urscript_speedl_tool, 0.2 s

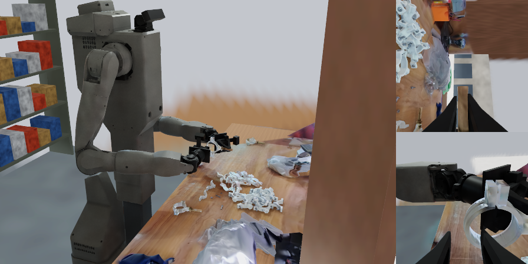R 33 713 1722, 31 3 95, 95 4 -32, 31. L 146 714 1715, 39 0 -92, 0 -100 0, 12. Camera 883, 0 34 94, 100 0 0

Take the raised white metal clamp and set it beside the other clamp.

speedl(in_tool([-0.003, 0.000, 0.030, 0.00, 0.00, 0.00]), a=5) # right
rq_move(166) # right
speedl(in_tool([0.000, 0.000, 0.000, 0.00, 0.00, 0.00]), a=5) # left
rq_move(255) # left
